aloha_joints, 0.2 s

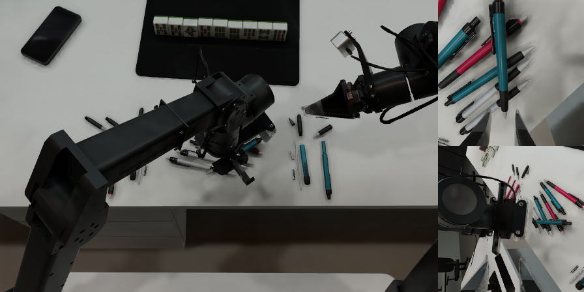R joints -1 107 90 -83 -61 -35, 327 -159 199, -7 88 -48, 41 -41 -81, 30. L joints -47 125 103 -67 -2 10, 291 -3 57, 1 0 -100, -84 -55 -1, 22. Camera 0 1 850, 37 0 -93, 0 -100 0
[-0.826, 2.175, 1.790, -1.171, -0.040, 0.168, 0.26, -0.015, 1.874, 1.570, -1.451, -1.064, -0.606, 0.34]

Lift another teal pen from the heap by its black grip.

[-0.824, 2.205, 1.744, -1.096, -0.040, 0.143, 0.26, -0.015, 1.874, 1.570, -1.451, -1.064, -0.605, 0.35]
